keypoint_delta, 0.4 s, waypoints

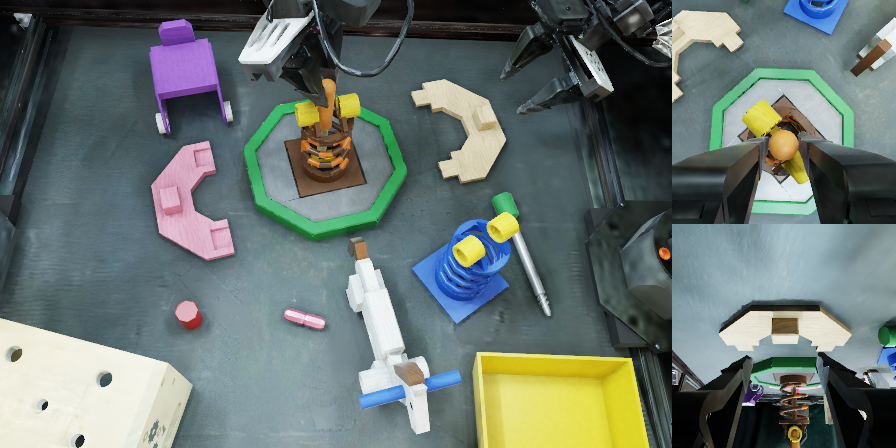R 282 627 517, -62 77 -15, 24 1 -97, 54. L 12 523 425, 44 87 -23, -46 0 -89, 19. Camera 699, 4 90 44, 100 -5 0

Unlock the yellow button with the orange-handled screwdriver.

R500500500500500495498499504 L503492506501501506488500470
